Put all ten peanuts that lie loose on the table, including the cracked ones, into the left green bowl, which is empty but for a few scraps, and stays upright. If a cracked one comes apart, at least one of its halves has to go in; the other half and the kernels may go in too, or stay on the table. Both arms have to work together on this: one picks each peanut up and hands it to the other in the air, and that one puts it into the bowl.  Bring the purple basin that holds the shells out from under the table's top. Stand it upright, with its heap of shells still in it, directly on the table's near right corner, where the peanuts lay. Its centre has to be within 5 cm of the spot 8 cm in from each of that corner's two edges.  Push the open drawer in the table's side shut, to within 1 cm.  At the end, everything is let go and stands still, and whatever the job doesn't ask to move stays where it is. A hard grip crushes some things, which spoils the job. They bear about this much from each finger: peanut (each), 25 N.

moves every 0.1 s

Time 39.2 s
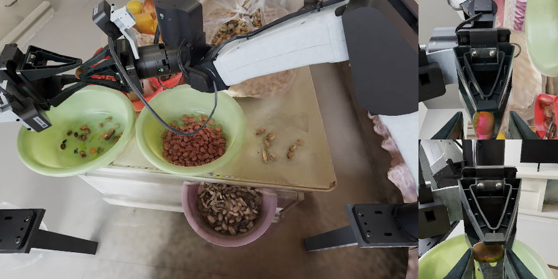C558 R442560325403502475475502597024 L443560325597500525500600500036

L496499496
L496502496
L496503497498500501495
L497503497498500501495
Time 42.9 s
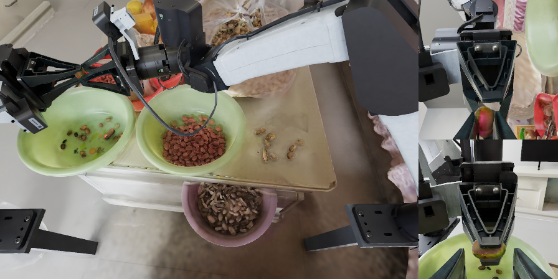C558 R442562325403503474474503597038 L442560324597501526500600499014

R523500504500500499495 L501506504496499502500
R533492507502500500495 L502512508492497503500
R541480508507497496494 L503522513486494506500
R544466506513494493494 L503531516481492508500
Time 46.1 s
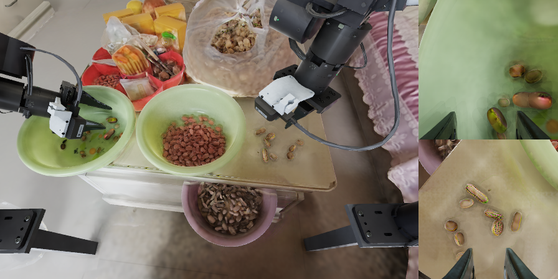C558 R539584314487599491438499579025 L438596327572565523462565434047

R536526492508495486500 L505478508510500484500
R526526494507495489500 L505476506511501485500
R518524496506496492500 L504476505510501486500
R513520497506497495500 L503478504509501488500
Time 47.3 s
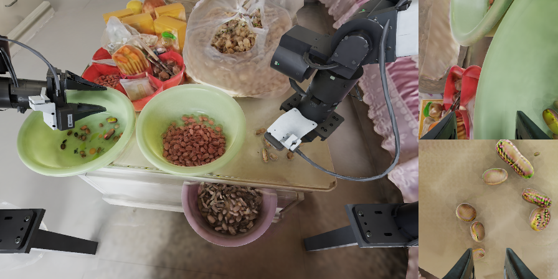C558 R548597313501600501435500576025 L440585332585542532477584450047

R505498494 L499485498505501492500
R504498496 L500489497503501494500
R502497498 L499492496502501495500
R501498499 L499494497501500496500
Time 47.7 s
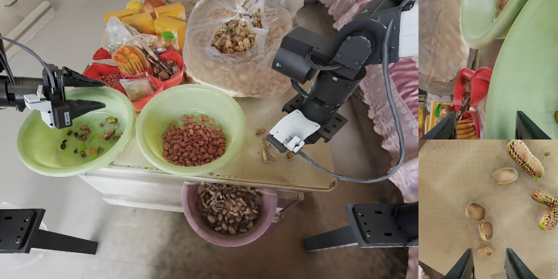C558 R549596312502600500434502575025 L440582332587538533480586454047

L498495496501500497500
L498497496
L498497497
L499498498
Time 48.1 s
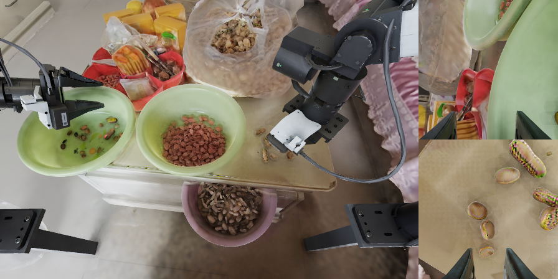C558 R549596312502600499434502575025 L440582331587536533481587454047

hold
hold
hold
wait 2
R499504500500495501500 L499495501503501498500
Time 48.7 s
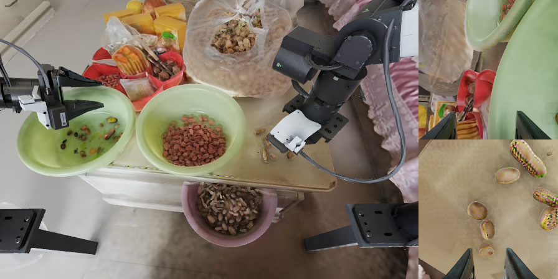C558 R549596312502600499434502575025 L440581331588535533482587454047

R499507499500491501500 L499489501506502495500
R499511499500487501500 L498480499511503492500
R499513499500485501500 L499472497515505490500
R497514500500489501500 L498467494518506489500
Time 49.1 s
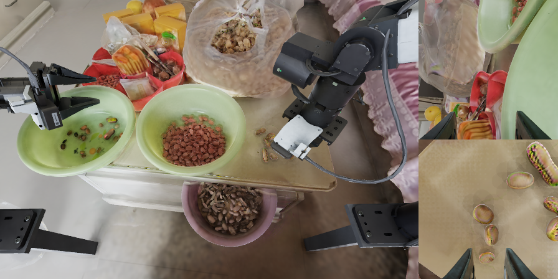C558 R550599311502600499426502567025 L439577331590526534488592463047

R497516501500493501500 L498464493520507489500
R497516501500496501500 L497465489521508490500
R498517501 L497465486522509491500
R498515501 L496467483522509492500
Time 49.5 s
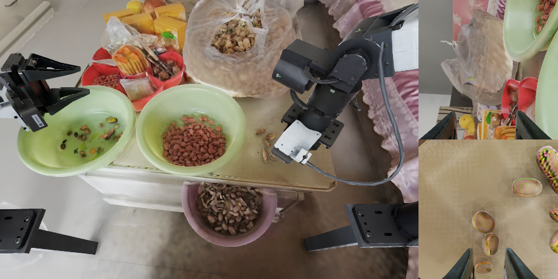C558 R550601311501600500423501564025 L437569328594512532495598479047

R498514501 L496469480522509493500
R498512500 L498478485516507496500
R499511500 L499486492511504498500
R500510499 L500492498506502499500
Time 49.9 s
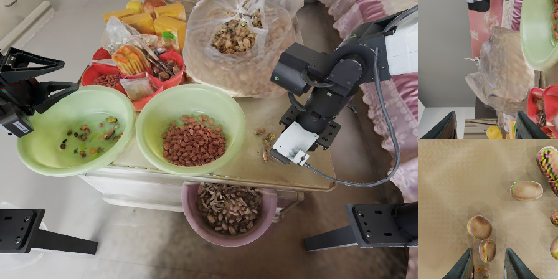C558 R549603311500600501423500563025 L436561323597501525500600498047

R500509499 L500497501
R500508499498501499495 L500500502
R500507499498501499495 L500501503
R500507499498501499494 L500502503
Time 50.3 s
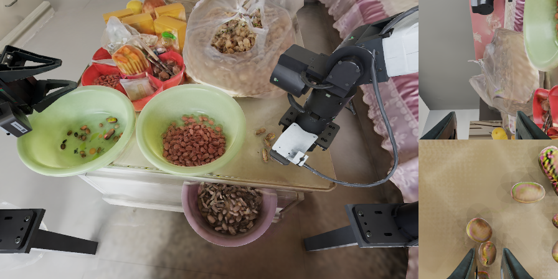C558 R549604311501600500423500563020 L436560323597500524500600500047

R500506499499501499494 L500502503
R500503499499500500494 L500502503
R500501499500500500494 L500501502
hold
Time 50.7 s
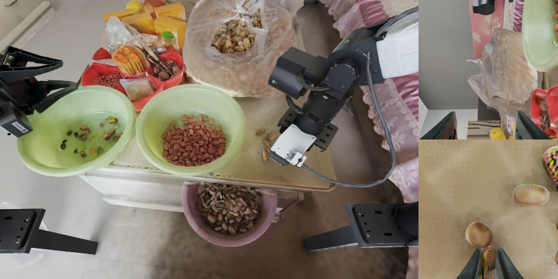C558 R549605311501600500423501563012 L436561323597500524500600499047

hold
hold
hold
R500493499
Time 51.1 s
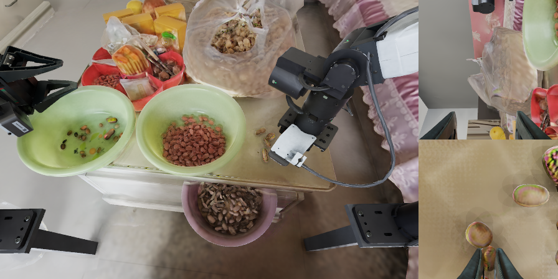C558 R549605311501600500423501563012 L436561323597500525500600499047

R500487499
R500479499
R499473500
R497470503
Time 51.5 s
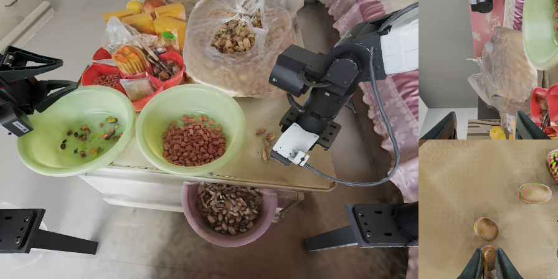C558 R550602311503600499422503563012 L436561323597500525500600499047

R498472503
R499477501
R500479501
R499479501
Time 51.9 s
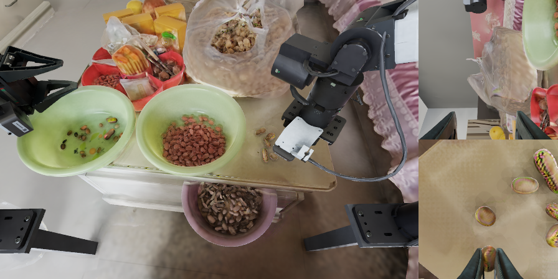C558 R550598311503600499422503563012 L436561323597500525500600499047

R498479502
R498478502
R498481502
R498484502
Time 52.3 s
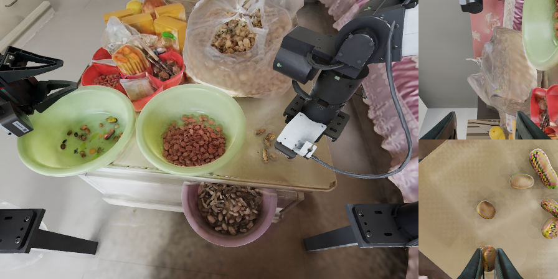C558 R550595311503600498422503563012 L436561323597500525500600499047

R498487502
R498488503
R497488503
R497490503
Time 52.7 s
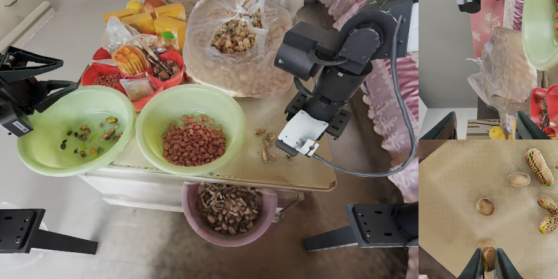C558 R549593311502600499422502563012 L436561323597500525500600499047

R498494502
R500498500
hold
hold
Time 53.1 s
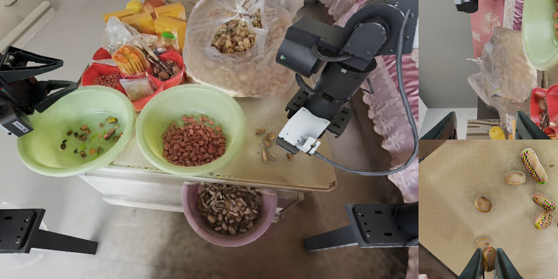C558 R549592311502600500423501563012 L436561323597500525500600499047

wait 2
R496487502499501502500
R493473502497502504500
R483464504495503508500
R477464503492504510500
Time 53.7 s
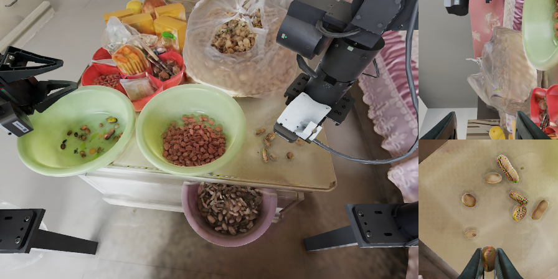C558 R544583313495600500423496564012 L436561323597500525500600499047

R475468502489505511500
R471477501486506511500
R467485501485506511500
R465489502484505511500
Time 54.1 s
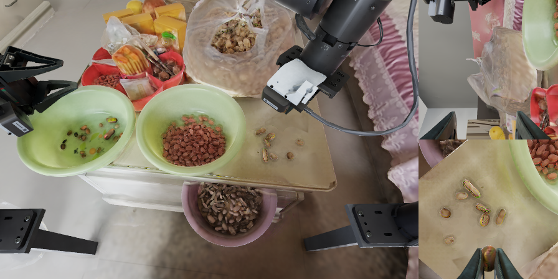C558 R534573316481598493427491568012 L436561323597500525500600499047

R461490503485506513500
R458490505485506514500
R458492505486506514500
R455493506486506514500
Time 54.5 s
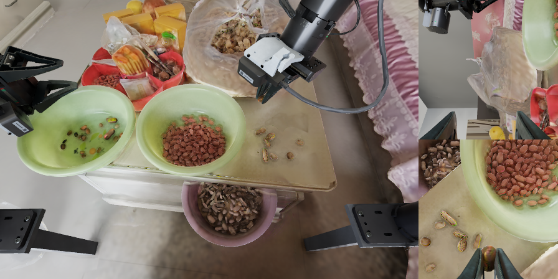C558 R522568318468593483432489572012 L436561323597500525500600499047

R454494507486506515500
R454495508487506515500
R452495509487506516500
R449495509487506517500
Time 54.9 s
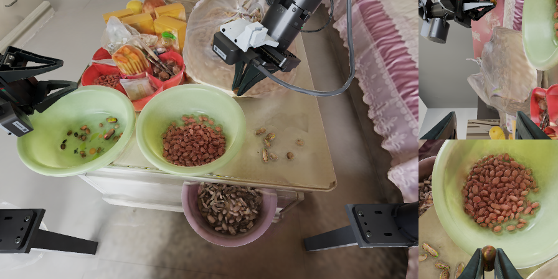C558 R510565320455586476438489578011 L436561323597500525500600499047

R451496509488506516500
R450497509487506517500
R447496508487506518500
R450497507488505517500
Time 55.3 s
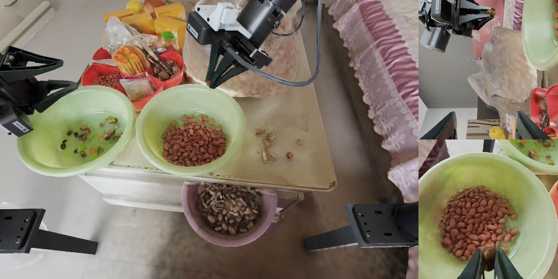C558 R498564322441576471445490583011 L436561323597500525500600499047

R448496508488505519500
R447495509488506520500
R452496509490505518500
R450497508489505519500
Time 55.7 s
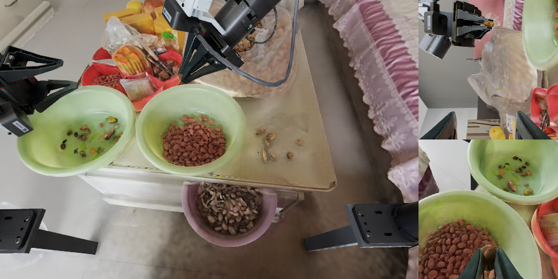C558 R485562324429563469453490588011 L436561323597500525500600499047

R448498508488505520500
R456501507489504517500
R455504506488504518500
R453503506487505520500
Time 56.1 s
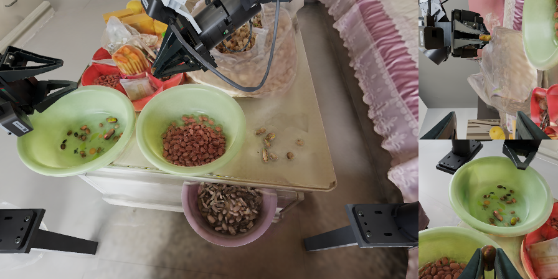C558 R473560326418547468460492591011 L436561323597500525500600499047

R461503505490504517500
R459502504490504519500
R456499505489506521500
R452499504488507524500
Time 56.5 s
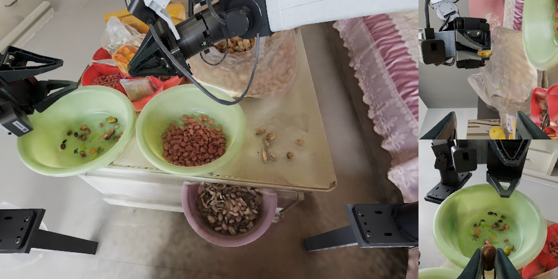C558 R461560326410530469467497594011 L436561323597500525500600499047

R450500502487507526500
R454499501489507523500
R460495502492507520500
R467490503495507517500
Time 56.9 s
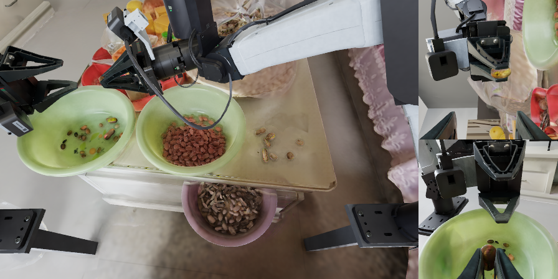C558 R449564324406514470470505595011 L436561323597500525500600499047

R474484506499506514500 L505500501
R479486506501505511500 L509500503
R486493507502504508500 L512500504
R491501507501504505500 L512502505
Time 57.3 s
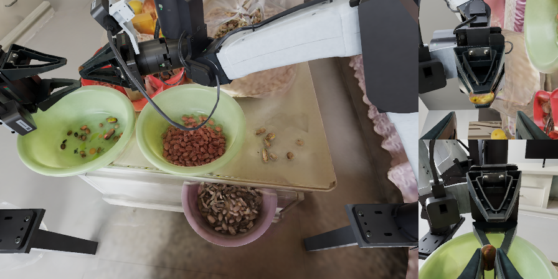C558 R443558324404504472472504596011 L438560323597500524500600500047

R495508506501503503500 L510503505
R495509506501503503500 L509503506
R495509505501503503500 L509502506
R495509505501503503500 L509502506
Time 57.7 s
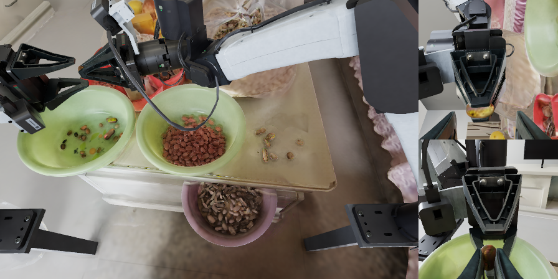C558 R442559324404504473473504596011 L442560324597501524500600499047

R496507504501502502500 L507502505
R498501503502502502500 L504502504
R499496501502501503500 L502502503
R500493500502500503500 L502502502
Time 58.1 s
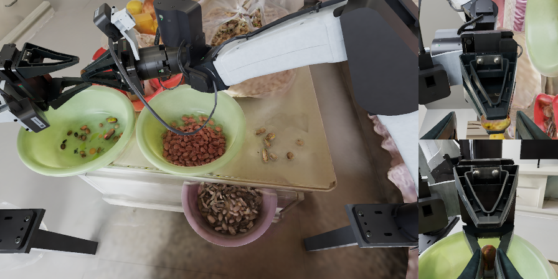C558 R442561325403503475475503597011 L443560325597501525500600499047

R500496499 L502502501
L501501501
hold
hold
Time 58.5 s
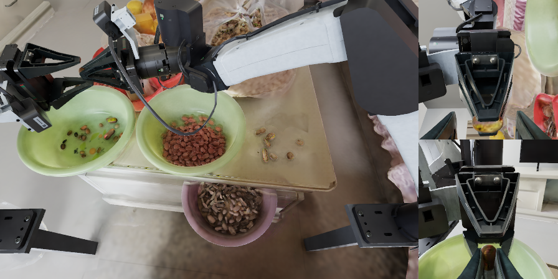C558 R442560325403502475475502597011 L443561325597501525500600499047

hold
L499501499500500500495
L498501498500500500495
L498501498500500500495
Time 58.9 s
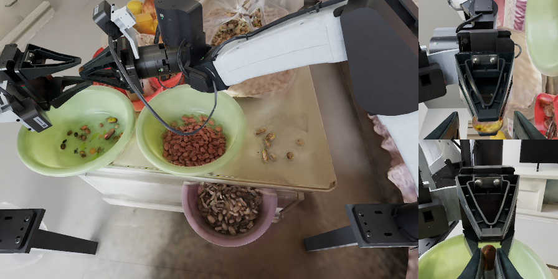C558 R442560325403501475475502597011 L443561325597500525500600499042

L498502498
L498502498499500500495
L498502498499500500494
L498502497499500500494
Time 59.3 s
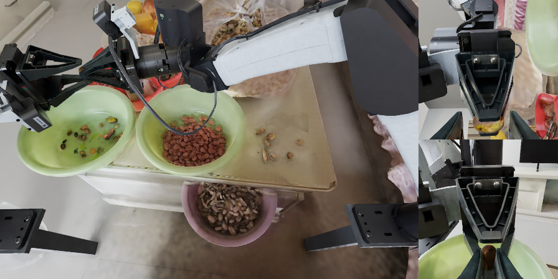C558 R442560325403501475475502597011 L443560325597500525500600500036

L499502497499501500494
L499502497499500500494
L499502498499500500494
L499501499499500500494
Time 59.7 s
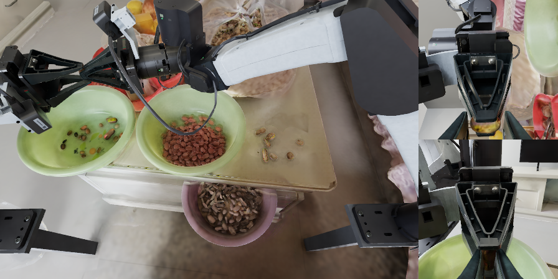C558 R442561325403502475475502597011 L443561325597501525500600499028

L499499500500500500494
L499499500500500500494
L499499500500500500494
hold
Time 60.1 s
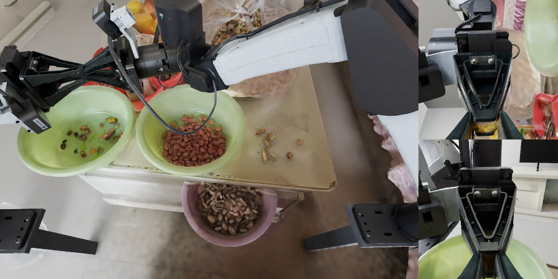C558 R441560325403502475475502597011 L443561325597501526500600499021

hold
hold
hold
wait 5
R501501501500500499515
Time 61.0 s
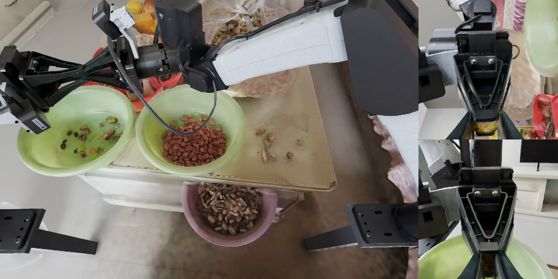C558 R441560325403502475475502597014 L442561325597501525500600499021

R501501501500500499515
R500501501500500500509
R500499500
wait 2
R506499502
R512499503
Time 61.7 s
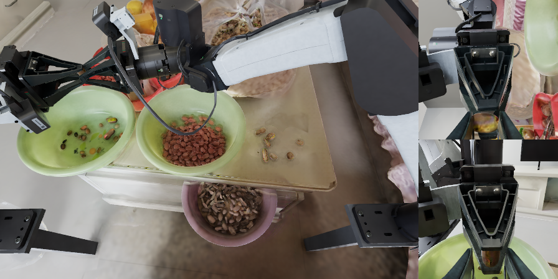C558 R442562325403503474474503597025 L442561325597501526500600498021

R523499505500501499512 L503505502496499501500
R533494508500502499512 L504511504492498503500
R540480510500508497507 L505519507486495505500
R542466510500512495500 L507525509482494507500
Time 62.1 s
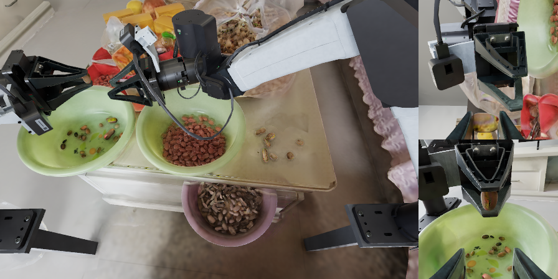C558 R450571326403510476477511597037 L443564325596504526498600491021

R540462507500515492500 L507529509480492510500
R539469507499517488500 L506533508479492511500
R540485507497519485500 L504536504479492513500
R543499508494521481500 L502538501479492514500
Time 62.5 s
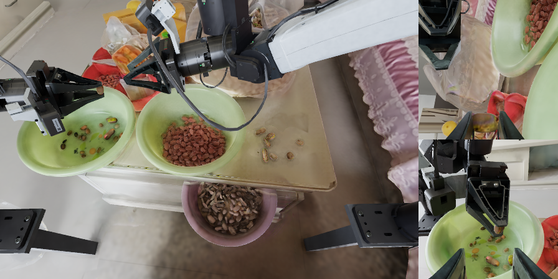C558 R463562326403521490493514599037 L445574326593522530489594467021

R545507508493522479500 L500539497480493516500
R546506508493522479500 L498538494481493517500
R549504506494521480500 L495537490482494518500
R551505505494521480500 L493537487482495519500
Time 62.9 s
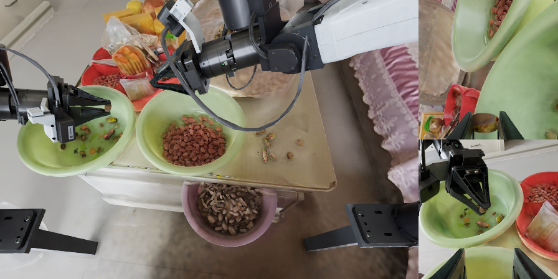C558 R476564326409540505514519597037 L444585324586542529478582448021

R553508503493522480500 L491535484483496520500
R555510502492522479500 L490534481483497520500
R542508502494517484500 L492524485488499515500
R542509501494517485500 L489523483489499515500
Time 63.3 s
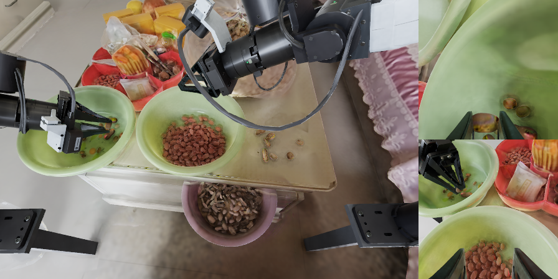C558 R488566326419556517533520592037 L442594318576560523467568434021

R545512499494517484500 L488522481489500517500
R540509498495515487500 L491516484492501514500
R542507498496515487500 L494509491495501509500
R544508497496516486500 L497504496498501505500
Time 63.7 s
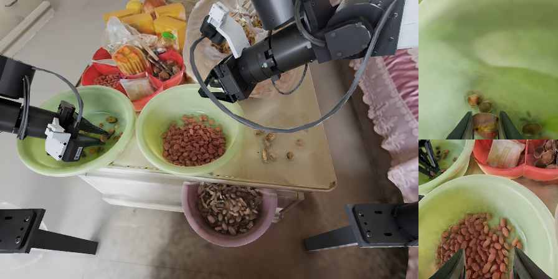C558 R499570325430568523547519586037 L439599314568571517460557428021

R540508497496514487500
R542510496495515486500 L501498501502502501513
R545513495495516486500 L503496502502502500513
R542512495496515487500 L503496502502502500509
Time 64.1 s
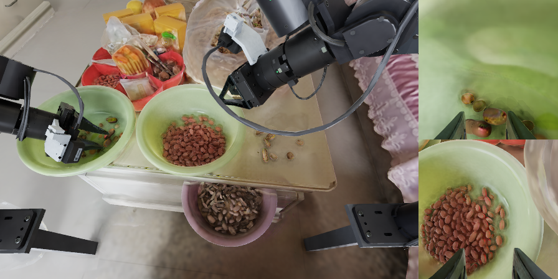C558 R509574324443578527559516579037 L438600314567572517459556428033

R544515494496515487500 L505492506504502497508
R544516495496516486500 L506489509506501493508
R541516495497514487500 L506489510506500492500
R540520496497515486500 L507483513508501488500
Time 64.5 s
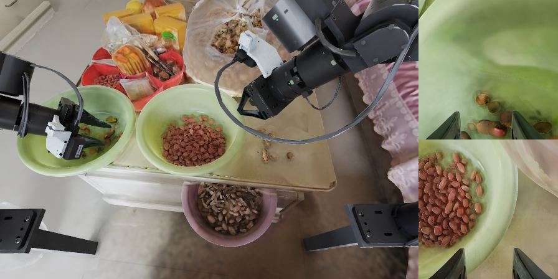C558 R519580322457586528570511571037 L440597316570569520460561431040

R540523496497516486500 L507480515509501485500
R538523497497515487500 L506480514509501485500
R532527498498513489500 L506480510509502485500
R525529499498511490500 L505482507508503486500
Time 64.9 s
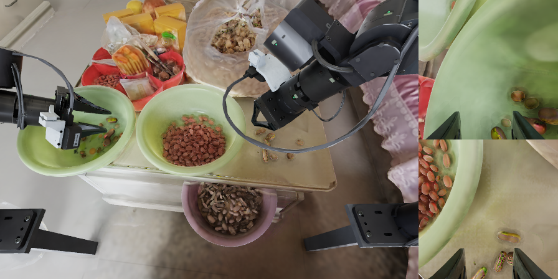C558 R528588320471591529578505562037 L442591321577558526468571438040

R521530501499510491500 L503483506507502487500
R516527503500509493500 L503485505507502489500
R512521503501508495500 L502489502505502490500
R508511504502506497500 L501489501505502491500
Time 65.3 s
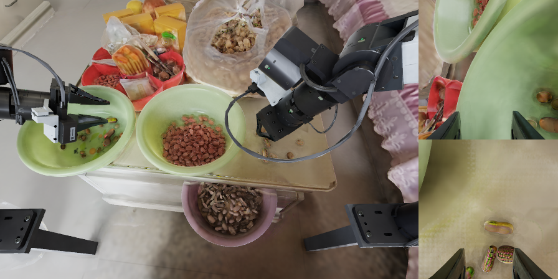C558 R532596320479594527582501557037 L443587324582548530474579445040

R506504504502504498500 L499489501504502491500
R505501504502503499500 L499490501504502492500
R506501503502503499500 L499490500504502492500
R506501502502503498500 L499492499503502493500
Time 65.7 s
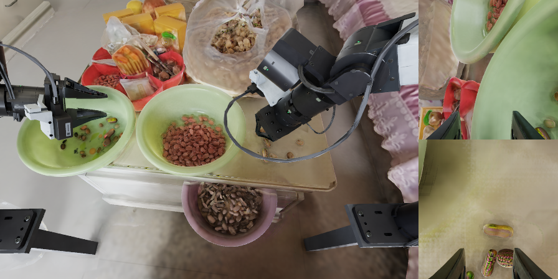C558 R532597320479594528583501556037 L443583326585542531478583450040

R507501502502503498500 L499492499503502493500
R506501502501502498500 L499492499503502493500
R504500501 L498496498502501494500
R503499500 L498499497500501496500
